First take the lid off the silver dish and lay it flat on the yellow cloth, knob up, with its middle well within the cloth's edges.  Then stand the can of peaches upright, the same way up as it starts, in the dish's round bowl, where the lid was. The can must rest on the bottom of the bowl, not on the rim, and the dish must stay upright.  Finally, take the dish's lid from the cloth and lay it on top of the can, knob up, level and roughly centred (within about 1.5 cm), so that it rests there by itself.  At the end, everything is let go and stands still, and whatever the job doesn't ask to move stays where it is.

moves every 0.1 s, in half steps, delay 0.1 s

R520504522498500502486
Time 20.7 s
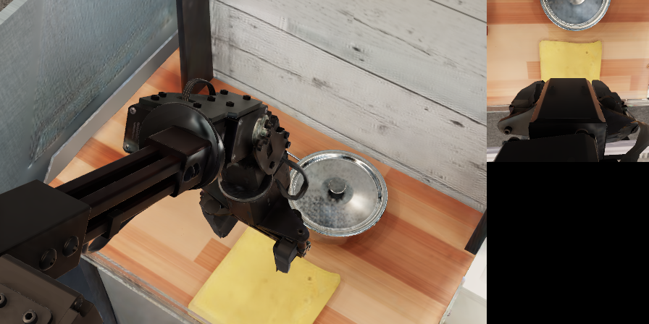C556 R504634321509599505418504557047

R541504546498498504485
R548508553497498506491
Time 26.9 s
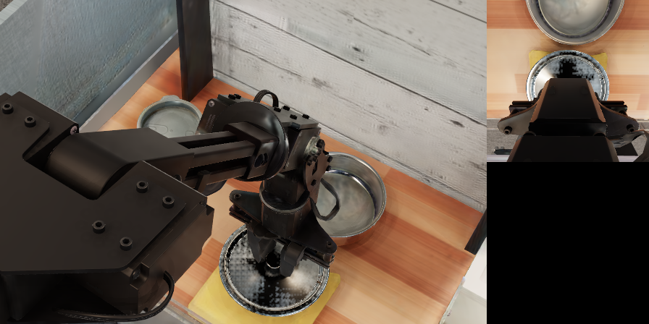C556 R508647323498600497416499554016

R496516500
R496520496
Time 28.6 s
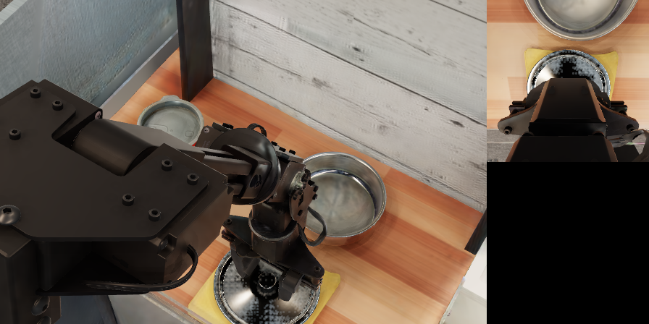C556 R506651320497600497416499554034

R487434533
R472436561
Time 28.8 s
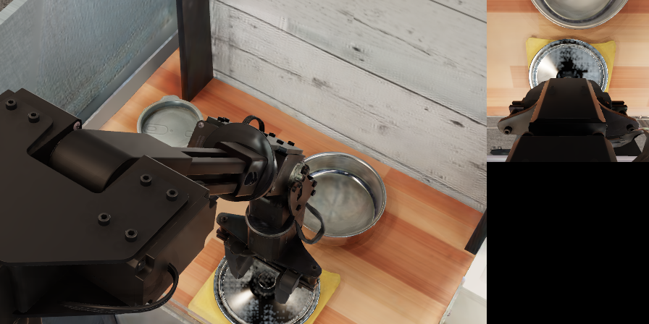C556 R504646323497600496417500556034

R464450576506496497500
R463462572504496498500
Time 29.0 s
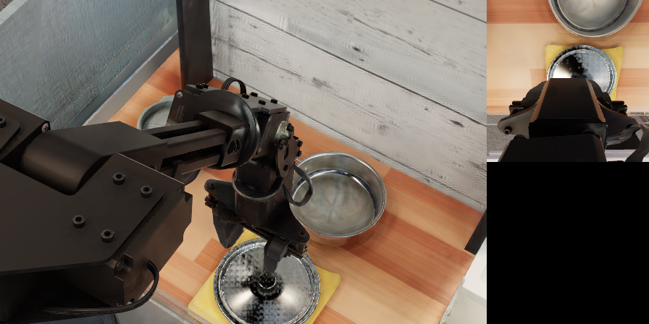C556 R501643328498600497416500555034

R470472559
R468478560
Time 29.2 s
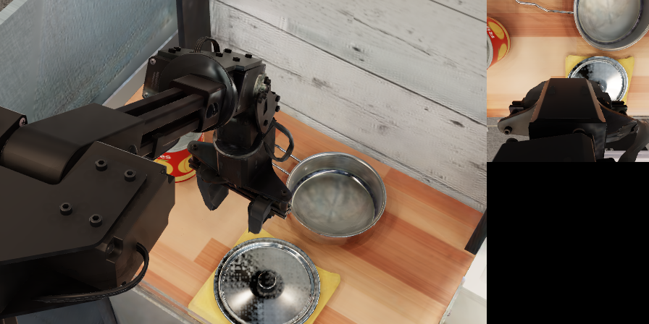C556 R498639336499600498416500555034

R468484558
R469488553
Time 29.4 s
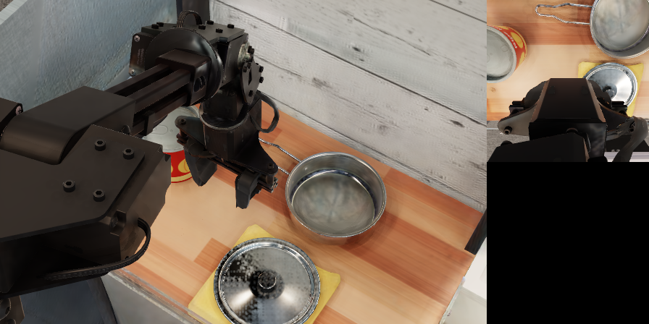C556 R495638341499600498416501554034

R479490534
R485496528
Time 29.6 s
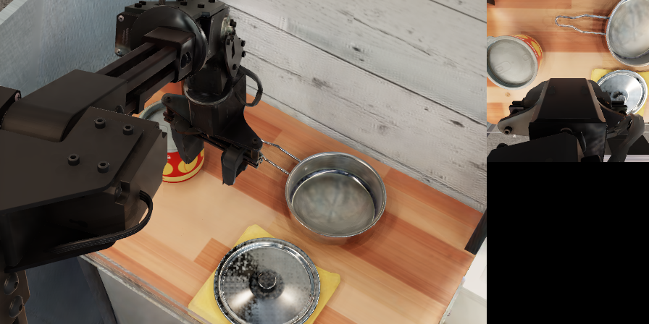C556 R493638344500600498416501554034

R485498528
R485502528
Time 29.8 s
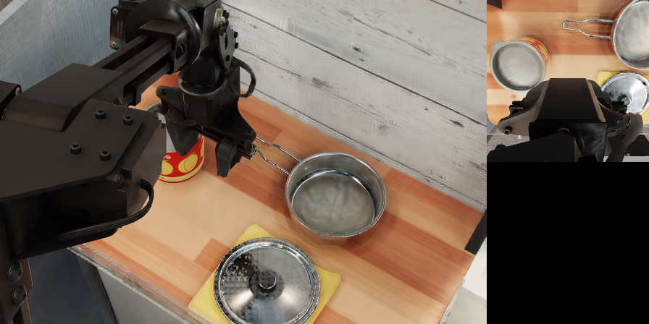C556 R492638346500600498416501554034

R486500522
R490498519
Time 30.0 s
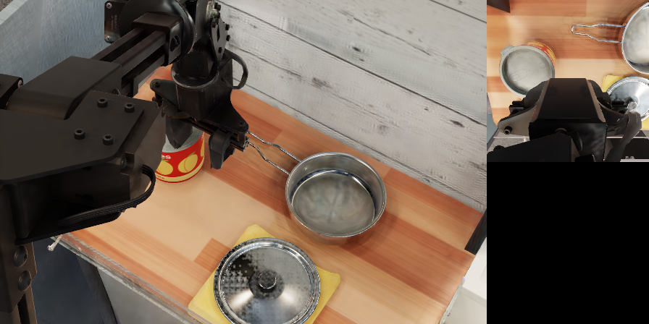C556 R491639348500600498416501554034

R490498519
R492498517
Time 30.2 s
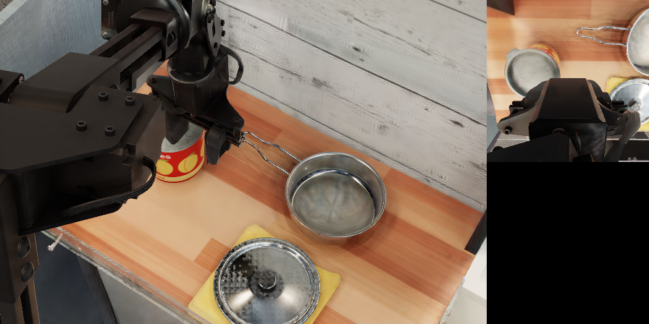C556 R490639350500600498416501554034

R492496515
R492498515
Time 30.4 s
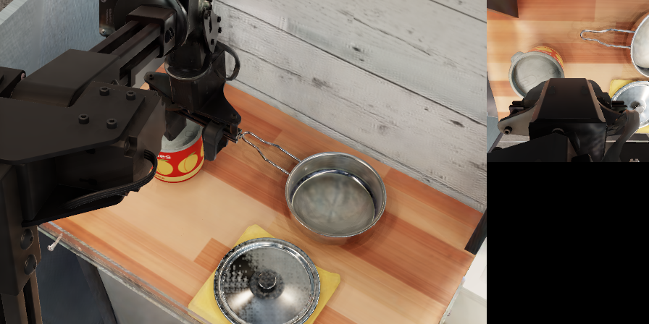C556 R489640351500600498416501554034

R493496513
R497494506
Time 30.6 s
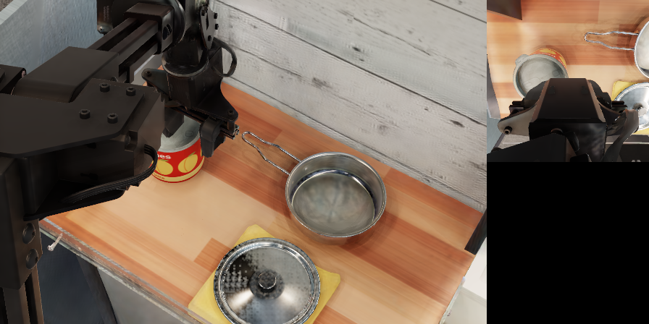C556 R488640352500600498416501554034

R498492504
R498492504
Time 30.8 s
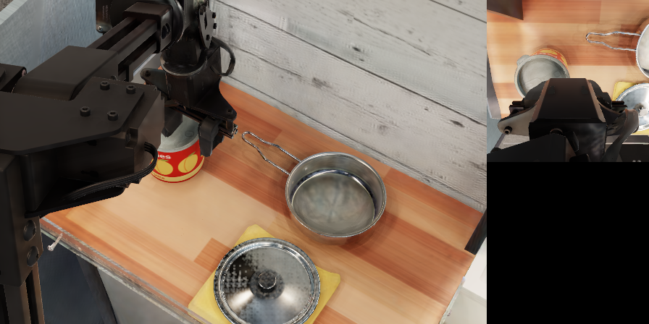C556 R488640351500600498416501554034

R500494504
R500494504
R498494504
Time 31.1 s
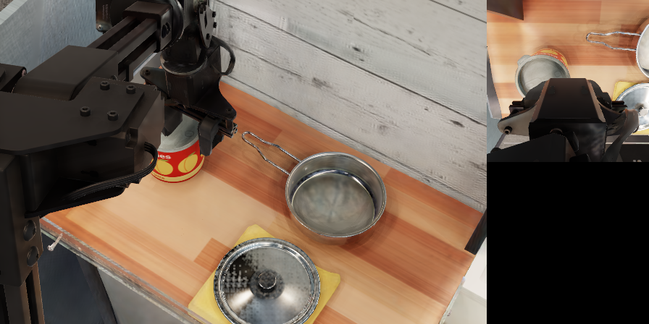C556 R488639352499600498416500554034

R500496502
hold
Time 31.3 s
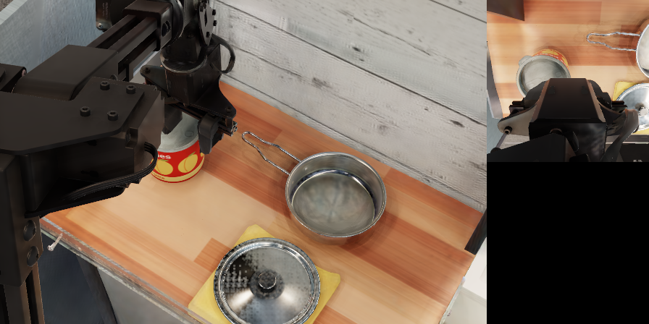C556 R488639352499600498416500554034

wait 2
R502504500
R506510499
R508514497
R508514497
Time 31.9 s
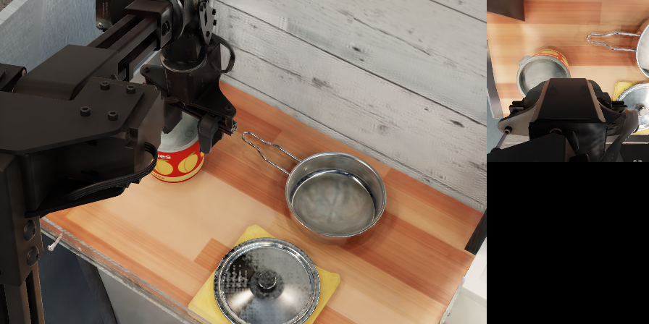C556 R488640352499600499416500554034

R506516497
R504518500
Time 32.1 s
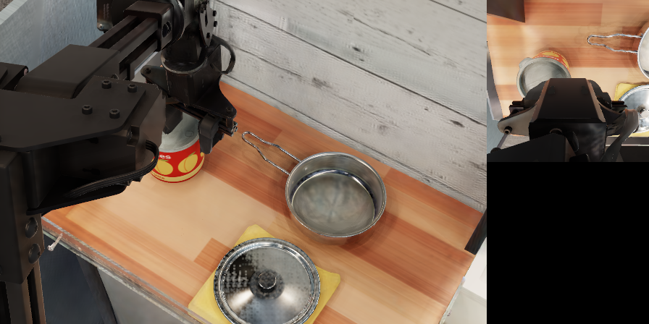C556 R488641353499600500416500554034

R504518500
R502520496
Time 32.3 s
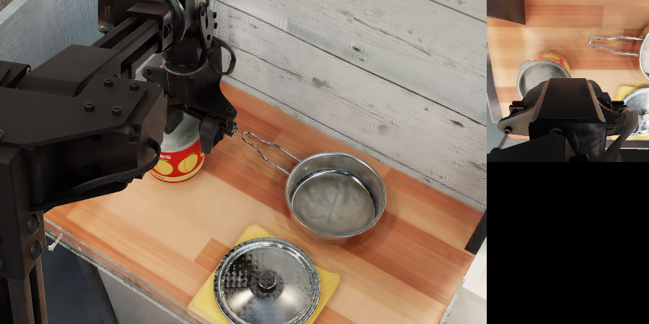C556 R488642353499600500416500554034

R502514496
R502508496
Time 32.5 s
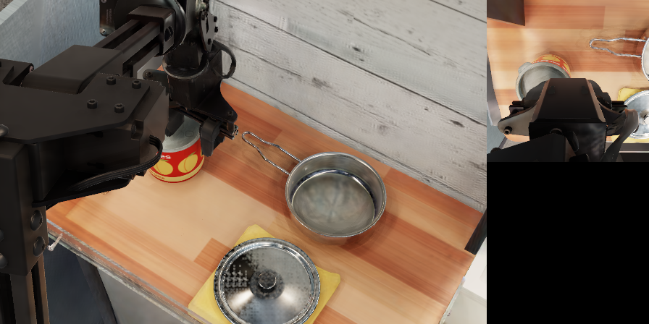C556 R488643353499600500416500554034

R504506498
R504506496
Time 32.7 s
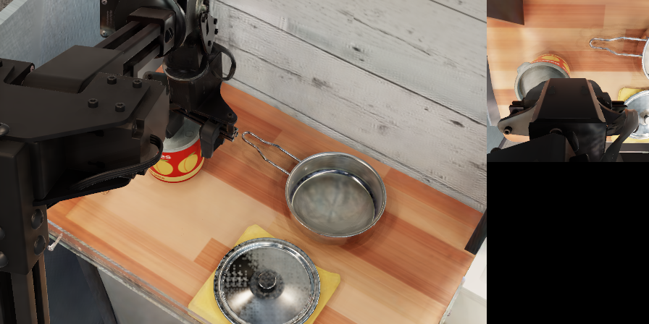C556 R488643353499600499416500554034

R502504496
R502506496
R502504498
hold
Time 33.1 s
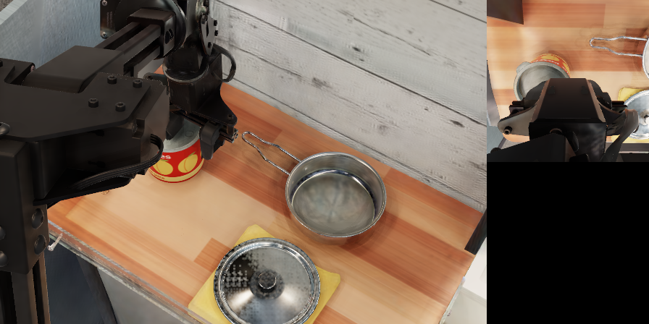C556 R488643353499600500416500554034

hold
hold
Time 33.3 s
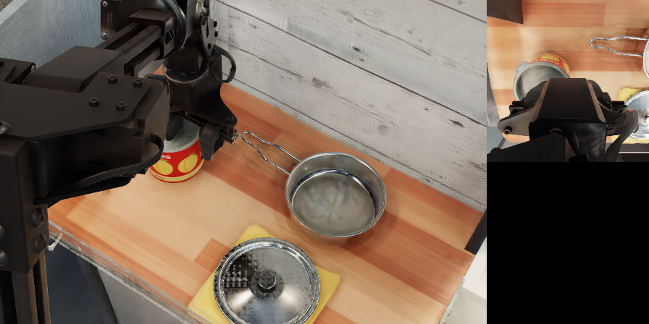C556 R488643353499600499416500554034

hold
R502500500500500500466
R502500500500500500466
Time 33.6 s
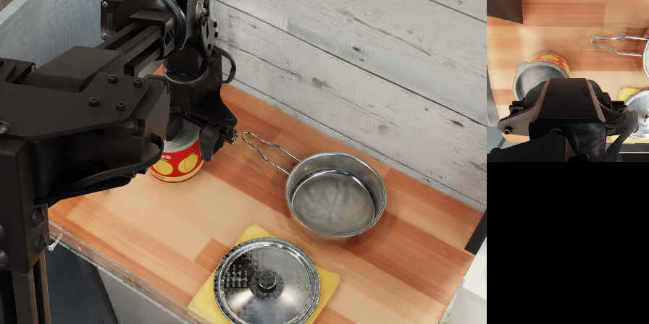C556 R488643353499600499416500554014

R502500500500502500480
R500500500500500500494
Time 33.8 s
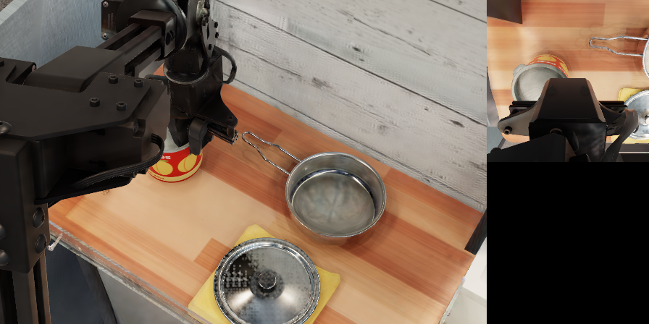C556 R488643353499600499416500554007

R500500500500500500494
R500500500500500500494
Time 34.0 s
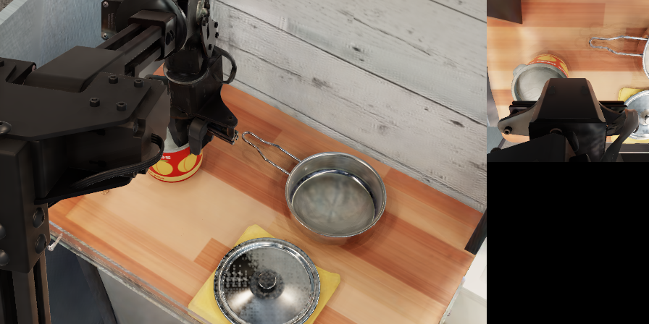C556 R488643352499600497416500554007

R500452500
R500406500
R525412493
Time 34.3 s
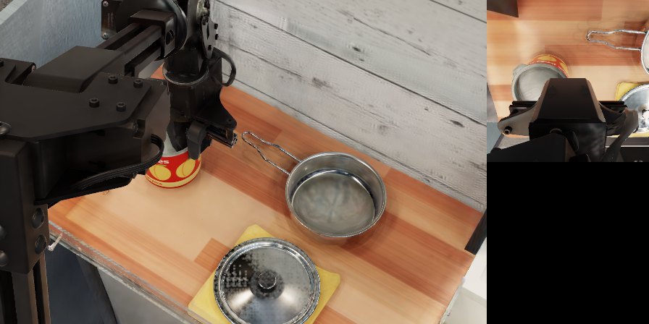C556 R489637350498600494416502554007

R552430495510500499494
R563454483
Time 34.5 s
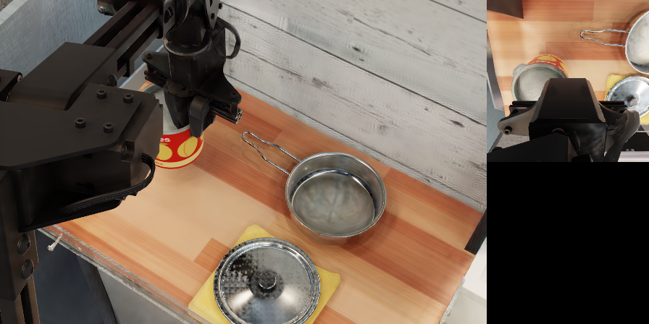C556 R494632349498600495416501554007

R568470481
R570480481
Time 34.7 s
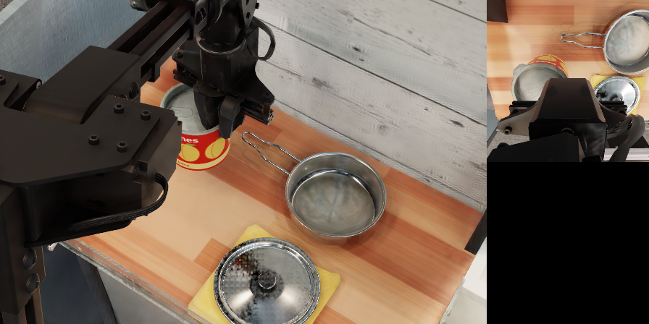C556 R501630347498600496416501554007

R572488478
R549488487
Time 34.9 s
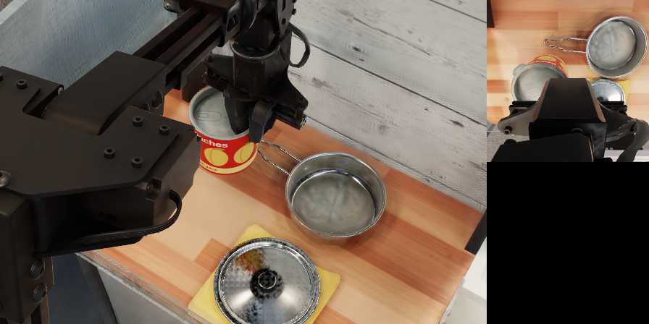C556 R507630345498600496417500555007

R549494487
R558500482
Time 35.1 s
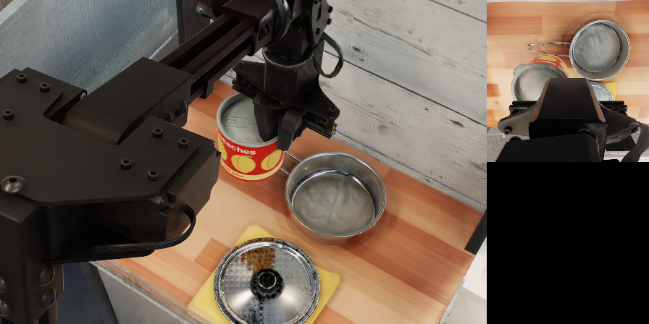C556 R511629344498600497416500554007

R564502479
R551500485
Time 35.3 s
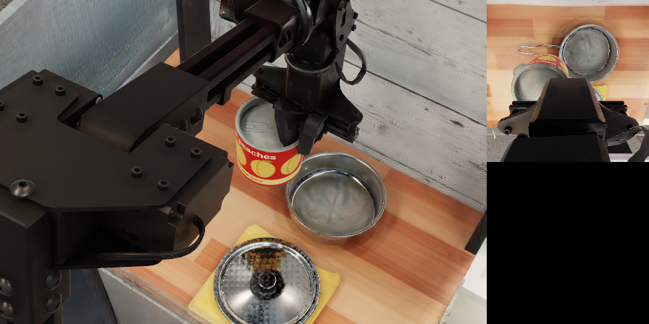C556 R516629341498600497416500555007

R539506490
R533510492
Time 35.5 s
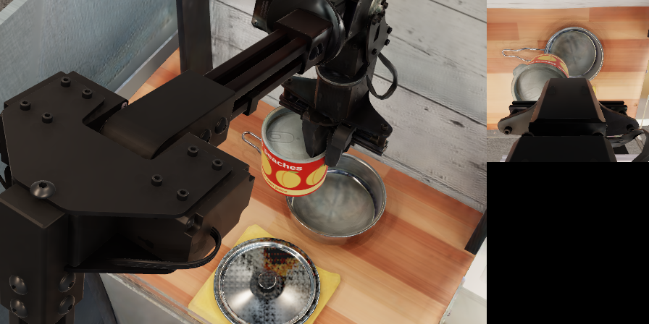C556 R520631340497600497417499555007

R533510492
R528508495
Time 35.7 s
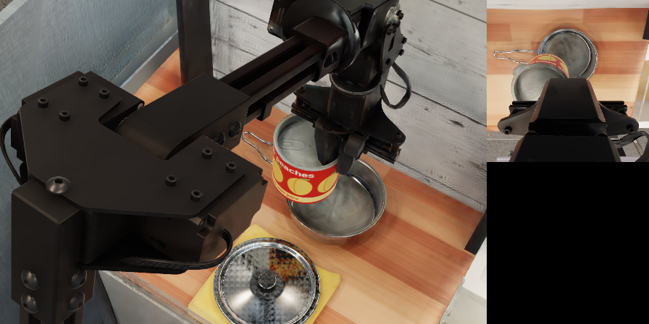C556 R523632339497600497417499555007

R524506498
R518504500
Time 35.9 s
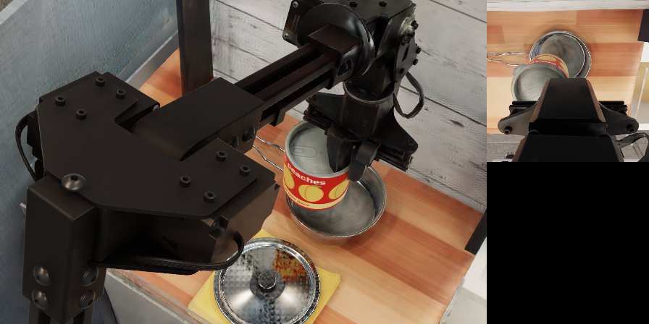C556 R524633338497600497417499556007

R518502500
R516502498
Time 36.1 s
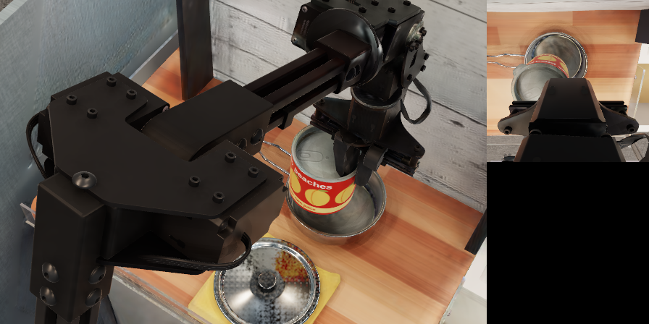C556 R526634338497600497417499556007

R518502498
R516502500
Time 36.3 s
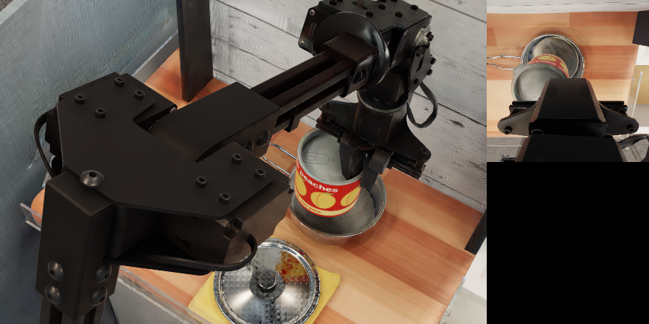C556 R527635337497600497417499556007

R510500501
R506496503
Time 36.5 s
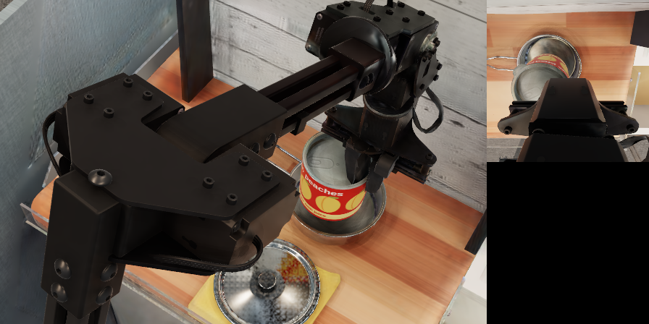C556 R528635337497600497417499556007

R504494504
R504494504
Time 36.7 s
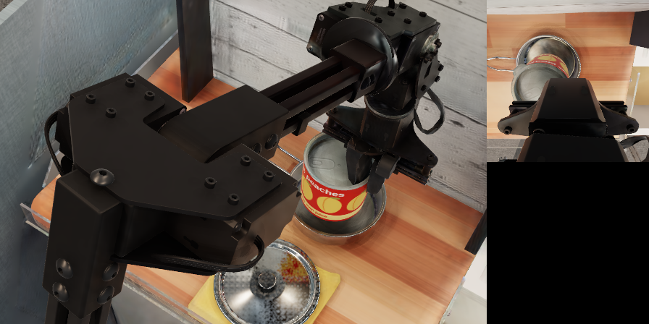C556 R528635337497600497417499556007

R504494504
R504494504
R502496504
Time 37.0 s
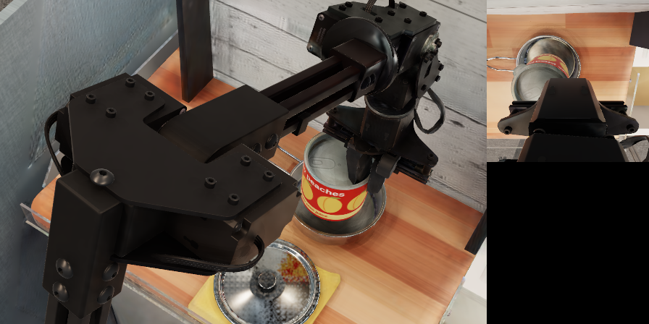C556 R528635337497600497417499555007

R502496504
hold
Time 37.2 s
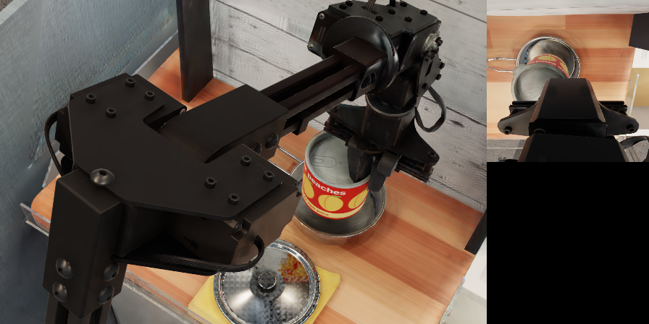C556 R528634338497600498417499555007

hold
hold
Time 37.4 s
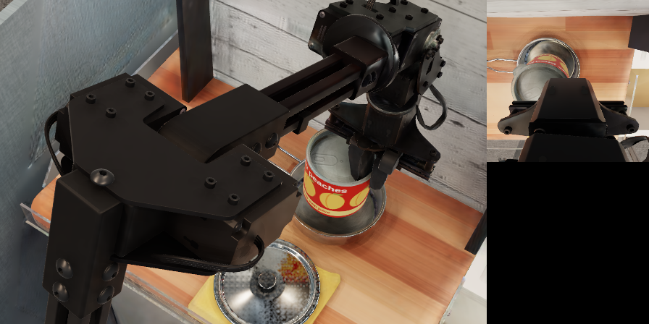C556 R528634338497600498417499555007

hold
R500506500
R498512500
R498514500
R498516498
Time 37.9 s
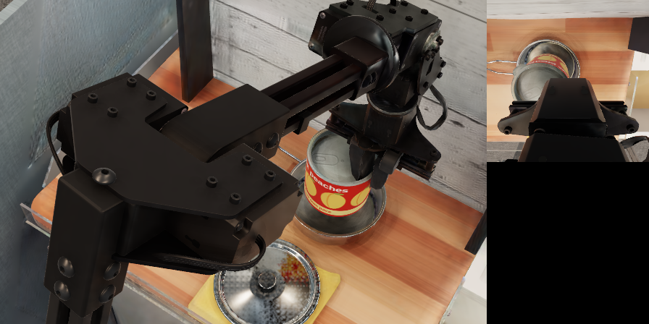C556 R529635339498600499417499555007

R496516498
R496516498
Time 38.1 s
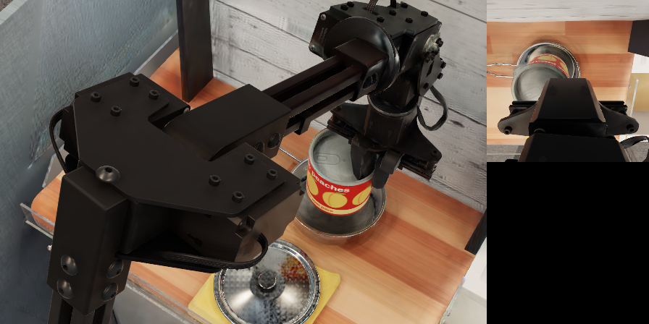C556 R529636339499600500417499555007

R496518496
R496518498
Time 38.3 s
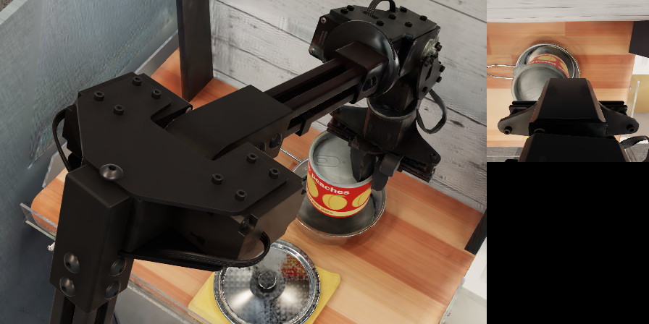C556 R529637339499600500417499555007

R496518498
R496518498
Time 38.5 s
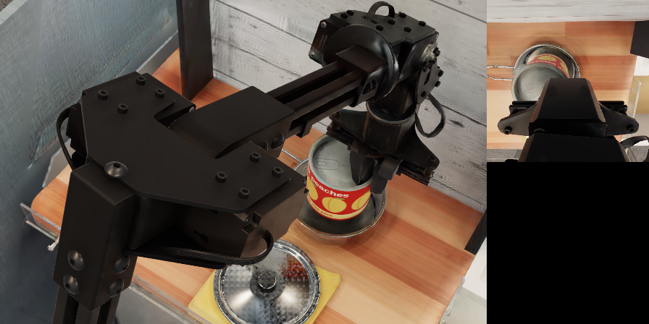C556 R529639339499600500417499555007

R496518498
R496516498
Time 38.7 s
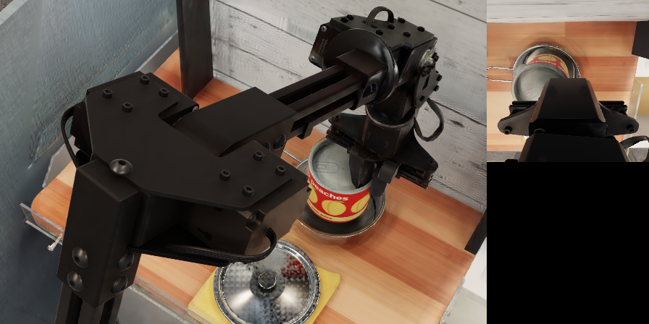C556 R529640339499600500416499555007

R496516496
R494518499
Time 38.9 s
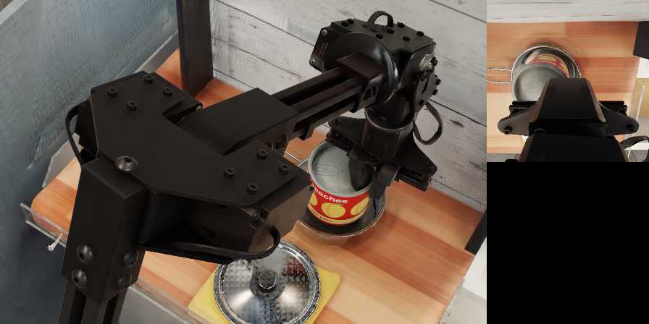C556 R529641339499600500416499555007

R494516499
R496510498
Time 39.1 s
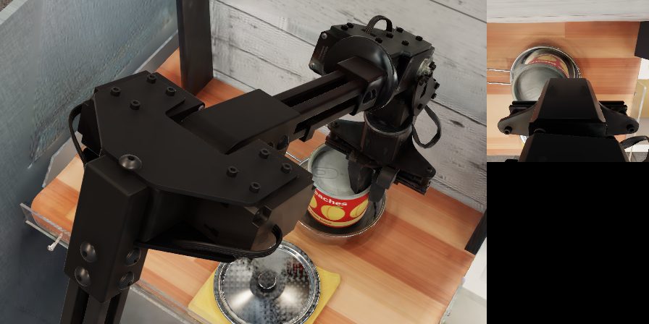C556 R529642339499600500416499555007

R496506498
R496506496
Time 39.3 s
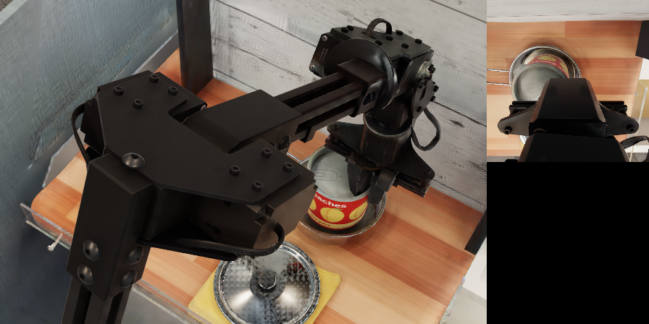C556 R529642339499600500416499555007

R496504496
R496504498
R496502500
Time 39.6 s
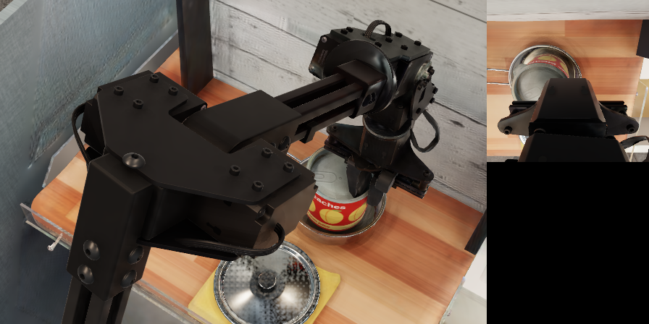C556 R529643339498600500416499555007

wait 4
R500496500500500500529
R500490500500500500529
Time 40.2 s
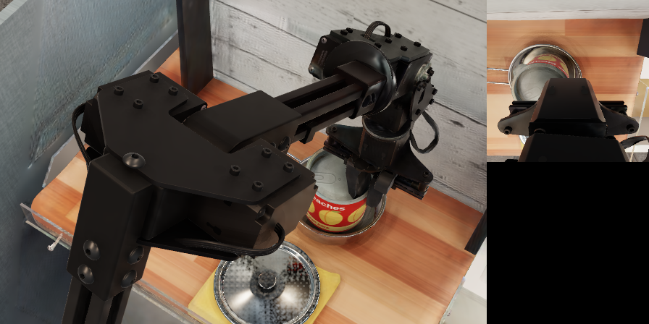C556 R529643339498600499416499555022

R500466500500500500521
R502444500
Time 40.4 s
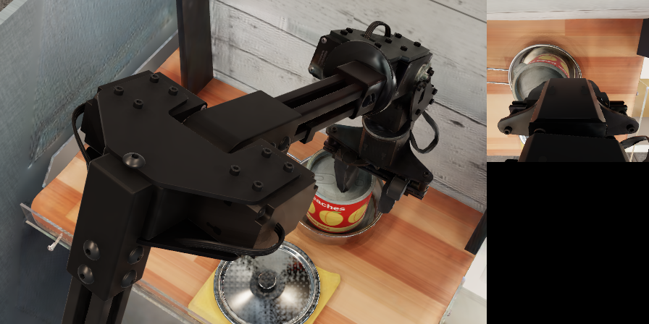C556 R528643338496600497417499555034

R480446484
R461450474506500495500
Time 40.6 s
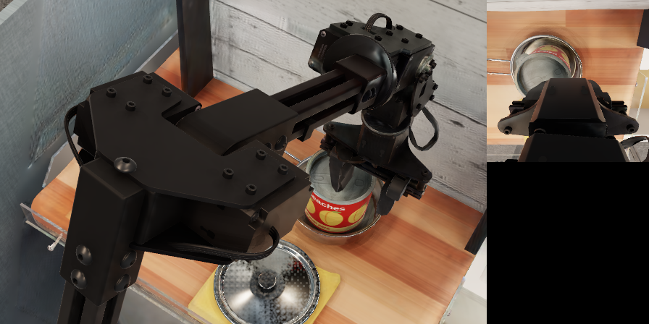C556 R528637337497600498417499555034

R465466475
R461494474
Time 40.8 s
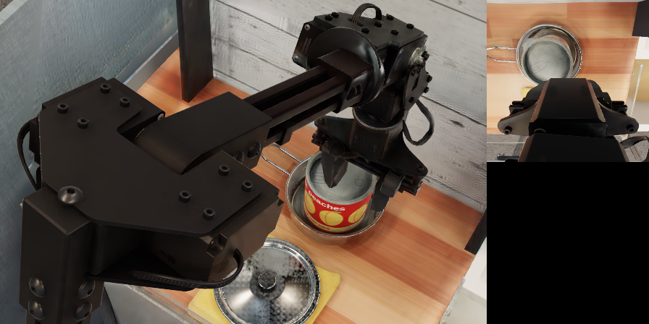C556 R524634333497600498416499554034

R450512467
R450514467
